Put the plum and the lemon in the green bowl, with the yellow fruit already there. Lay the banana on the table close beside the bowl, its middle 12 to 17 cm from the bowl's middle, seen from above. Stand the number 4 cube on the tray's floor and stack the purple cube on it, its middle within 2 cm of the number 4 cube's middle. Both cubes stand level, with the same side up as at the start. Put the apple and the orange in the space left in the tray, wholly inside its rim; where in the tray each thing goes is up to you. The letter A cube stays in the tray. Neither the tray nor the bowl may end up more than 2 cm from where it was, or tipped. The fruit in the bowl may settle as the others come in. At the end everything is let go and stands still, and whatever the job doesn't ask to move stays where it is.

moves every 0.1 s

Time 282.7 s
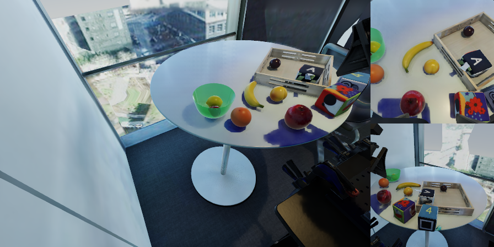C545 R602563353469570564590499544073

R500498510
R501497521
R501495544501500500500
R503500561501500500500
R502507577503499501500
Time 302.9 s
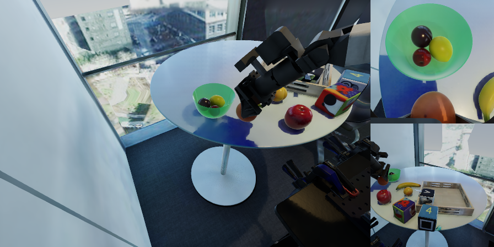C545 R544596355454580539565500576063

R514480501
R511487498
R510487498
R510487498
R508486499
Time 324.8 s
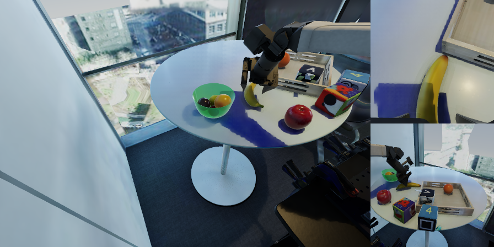C545 R560603392505581558598508481072

R491518508
R492518506
R495519503
R497519500
R498518499497498499500
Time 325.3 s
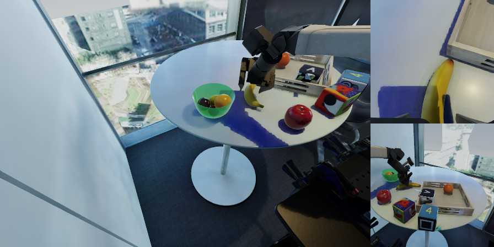C545 R558604394503579561598511481072

R498517498497498499500
R498515498497498499495
R498515498497498499495
R499513498497498499489
R499510498497498499489
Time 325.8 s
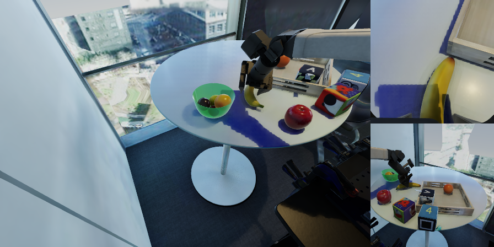C545 R558607394503580560598510481064

R499505498498498500495
R499500498499499500489
R499498499500499501489
R499497499500499501489
R500497500500500500489
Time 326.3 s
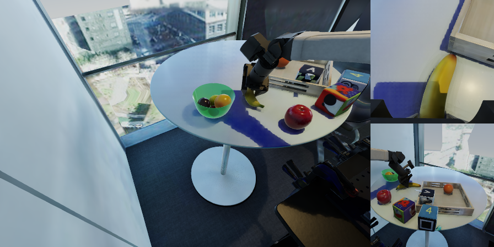C545 R558609393503581558598509482039

R500496501501500500489
R500495501501500500489
R500496500501500501489
R500496500501500501495
R500496500501500501489
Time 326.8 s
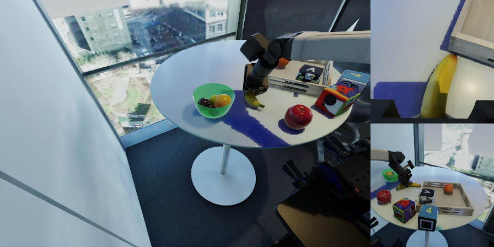C545 R558609393503581558598509482033

R500496500501500501495
R500496500500500501495
R496488495500498500495
R493481490500496500505
R493478486501488500500
R493475483501480500500
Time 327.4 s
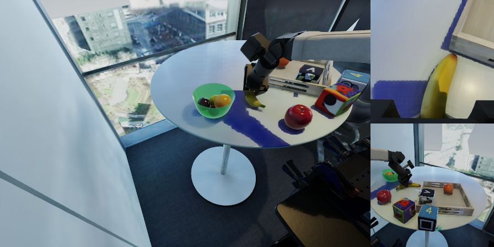C545 R558609393502581558598509485033

R493474480502468500500
R488472482504460502500
R485474487505459503500
R484476492506461504500
R487479499506473505500
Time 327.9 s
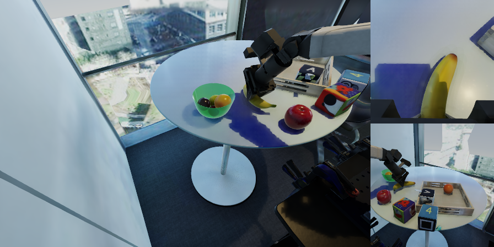C545 R557606383479584550596507529033

R491482502505483504500
R493483504505491503500
R493482504505495503500
R494483504504497503500
R495483503504499503500
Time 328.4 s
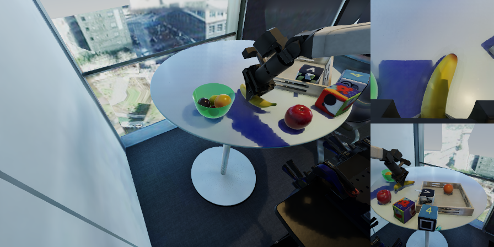C545 R556606383473583548592508538033

R495484503504499503500
R496485503503500503500
R497490503
R498497501
hold
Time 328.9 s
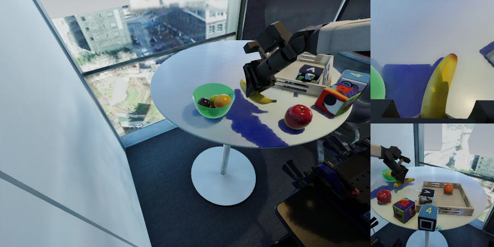C545 R556602384470581551591509540033

hold
R499501493500496500500
R499501486500491499500
R499502480500480499500
R501503477500471498500
R500506480501467499500
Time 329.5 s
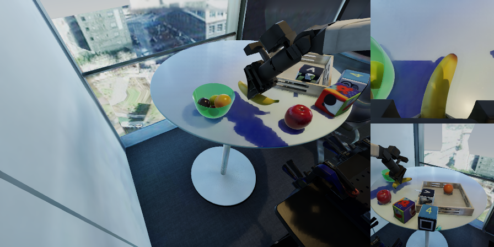C545 R555601379461581545583509555033

R499509482501466499500
R500513487500469499500
R501516490500471498500
R501520492499478498500
R500526493498484498500
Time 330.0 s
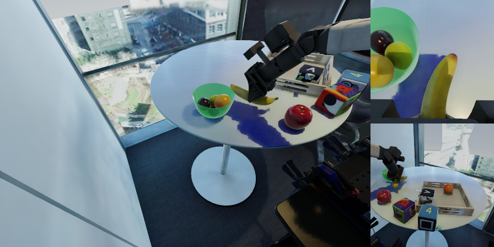C545 R554601376448579533561508579033

R501526493497490497500
R503527494496494497500
R504527495496497496500
R504527496495498496500
R505527496495499496500
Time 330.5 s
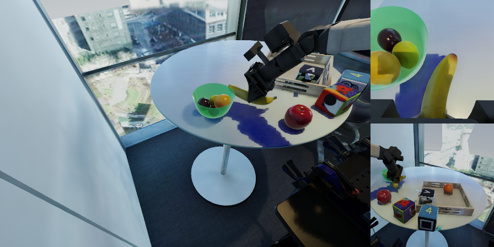C545 R553600376445578530554507584033

R505527496495500496500
R505526496495500496521
R505521496496500497521
R503511498498500498513
R502503499
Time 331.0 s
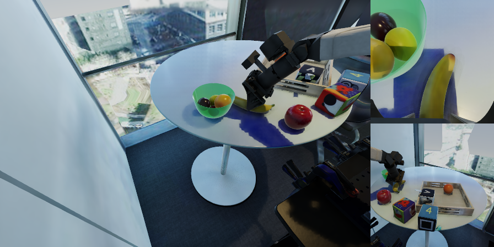C545 R554607375447581526554508584054

hold
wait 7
R501485501
R502471502
R506456500501504500500
R510444498502506501500
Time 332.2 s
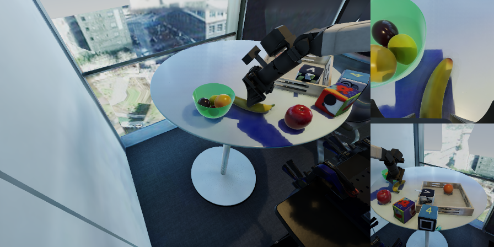C545 R554603376447580527554508584054

R520447486502509500500
R529447477503512500500
R536451471504515500519
R540460468504516500519
R540470469504518500510
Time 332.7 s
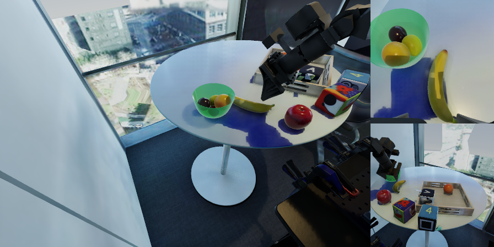C545 R562589367448579533561506579075

R539476471505518500500
R538477473507518501500
R536477474509518502500
R536478474509517503500
R537481474509517503500
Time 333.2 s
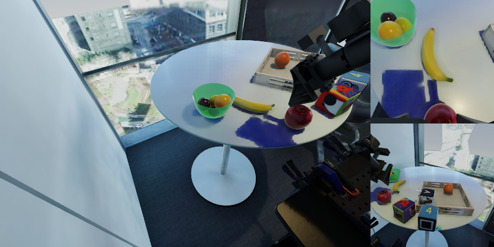C545 R578585353456578544574503567074

R535488477507514503500
R533495478506512502500
R525501485505508502500
R520505491504506501500
R512501499504505501500
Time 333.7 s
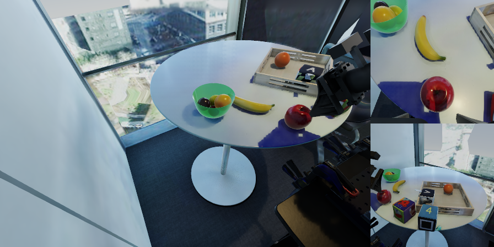C545 R590588343460576551579501561074

R506495503504505502500
R503490504504504502500
R502489504504504502500
R503490503504504502500
R503490503504504502500
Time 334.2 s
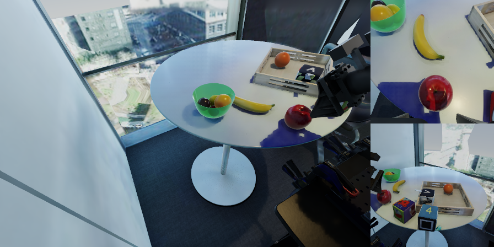C545 R590588343460576552580501560074

R503491503503504502500
R502495502502503501500
hold
hold
hold
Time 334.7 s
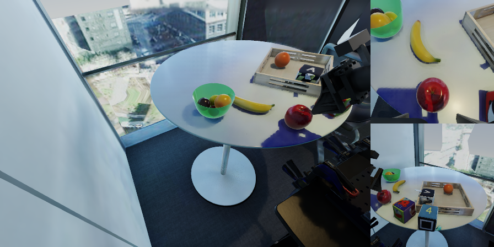C545 R591586344461573556582500557074

hold
hold
R496509506
R493516512
R491523516
R490528517
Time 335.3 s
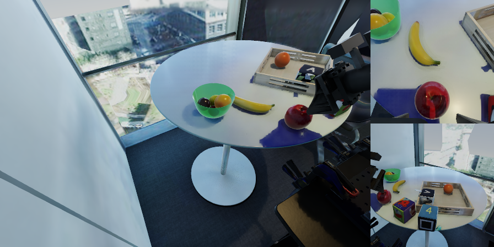C545 R590589346461573556582500557074

R491527513
R492523510
R493519508
R494518508
R495515506
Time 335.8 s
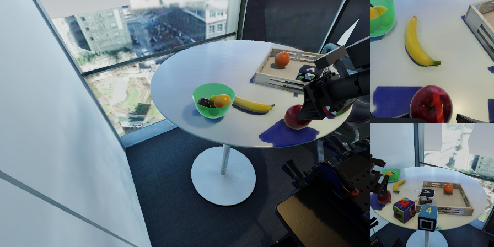C545 R588596349461573556582500557074

R496511504
R497507502
R498506501
R499507500
R499507500
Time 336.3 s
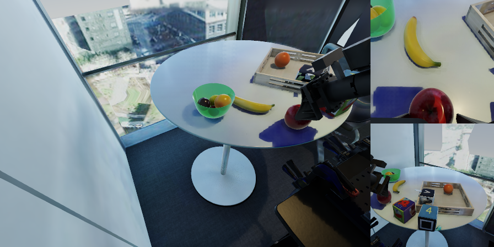C545 R587598350461573557582500557074

R499505499498499499495
R500503499499500499495
R500500499499500500489
R500500499499500500495
R500500499499500500489
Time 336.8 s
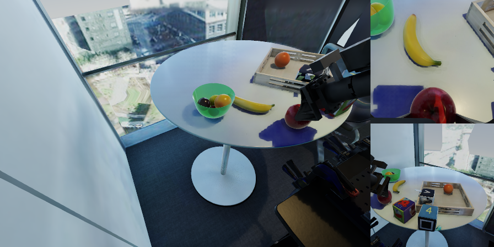C545 R587599350462573556582500557067

R500500499499500499489
R500500500500500499495
R500500500500500499489
R500500499499500500495
R500500499499500500495
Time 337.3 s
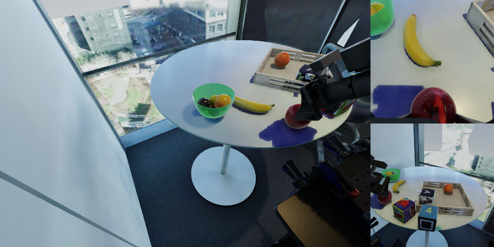C545 R587599350462573556582500557065

R499487503499500500495
R498474508500500500505
R501461515500502500500
R505452520501504501500
R506464514501503500500
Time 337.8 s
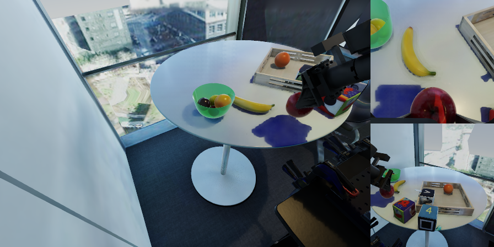C545 R587588356463573558584500554066

R505482504
R504498495498500498500
R504501494497499498500
R502498497
R500496498
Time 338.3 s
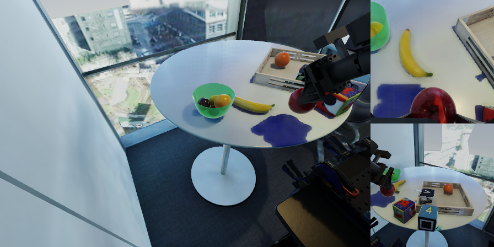C545 R588587356465575556585500553066

R500495500
R499494501
R499494502
R498494502
R498495501
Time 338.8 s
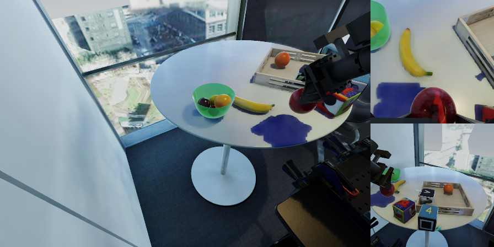C545 R589587356465575556585500553066

R499496501
R499497500
R499498500
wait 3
R505488507
R510478515501501500500
R520464530501505500500
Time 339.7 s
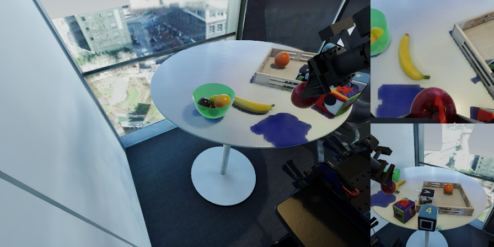C545 R590580359464573559585500552066

R527459540500508499500
R536469548497512498500
R542481550494515497500
R545495550492518497500
R545502551491520497500
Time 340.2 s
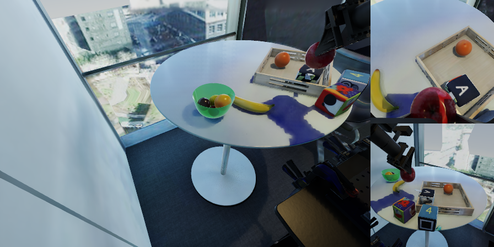C545 R604562381474568568593499536066

R544509549491521498500
R543511549493522499500
R544517548494524499500
R544521548495525499500
R544531550497526500500
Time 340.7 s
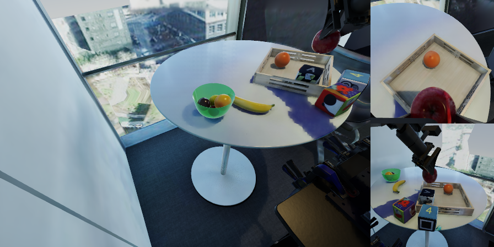C545 R622561406492569572599501510066

R544539550498526500500
R538554546497525500500
R531561546498524500500
R520564539498521500500
R512561535499518500500
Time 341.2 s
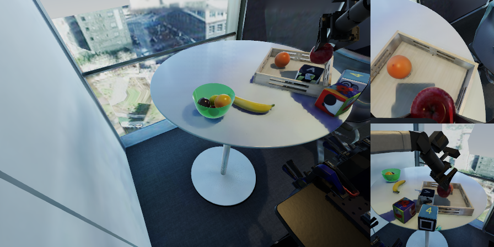C545 R633582421509574566599501486066

R508548529501514500500
R507536527502511499500
R506525523504508499500
R506519521504506499500
R505515515503506499500
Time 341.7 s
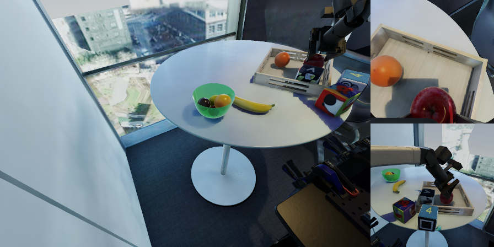C545 R634593426512576564598501480066

R505514513503505499500
R506513510502505498500
R506512509502505498500
R506513508501505498514
R506513508501505498508
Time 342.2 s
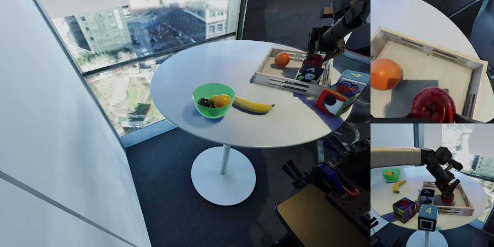C545 R634593427513575565598501479067

R504512507501504499506
R503510504500503499500
R502506501
R501504499
R500504498
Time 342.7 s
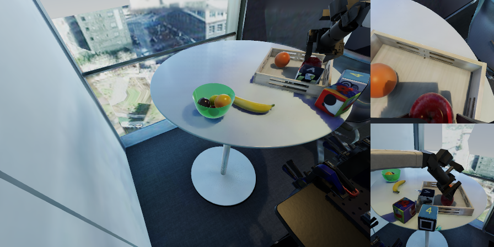C545 R636595429516573566597500476074

R500504498
R499504498
R499504498
R499504498
R499503498
R499502498
R499501498
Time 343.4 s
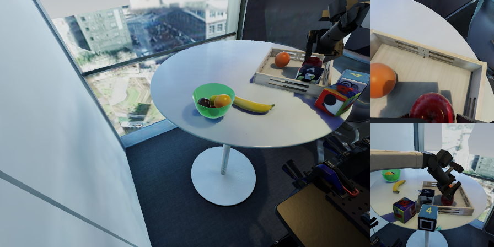C545 R636596429517574566597500475074

R499501498
R499501498
R499501498
R499501498
R499501498
R499501498
R500501498
R500501498
R499501498
R499501498
R499501498
R500501498
R500501498
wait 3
R499498499
R499498499
R498489494
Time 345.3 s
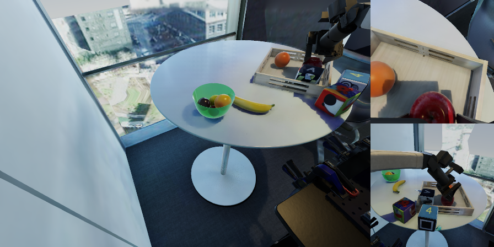C545 R636597429517574565597500475074

R497479489501500501500
R498466482503493501500
R499452476505487501500
R503442475510477502500
R508435480516470503500
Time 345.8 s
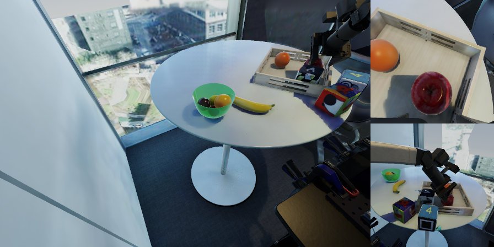C545 R636593417509579561599500487074

R515440480520462504500
R517446482523456504500
R514456481523452504500
R511462480524449504500
R509469475524447504500
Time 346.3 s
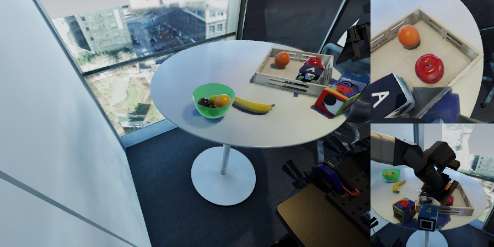C545 R646585404477571566596508526074

R510473468525446504500
R510482463522453503500
R508491457518460502500
R500496463514472502500
R494497472511481501500
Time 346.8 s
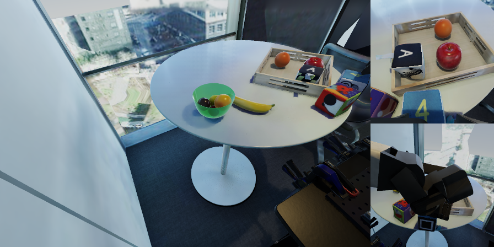C545 R656586391443559557573506568074

R491490486510488501500
R493483496510492500500
R497478502511495499500
R498479502509497499500
R499480502508498499500
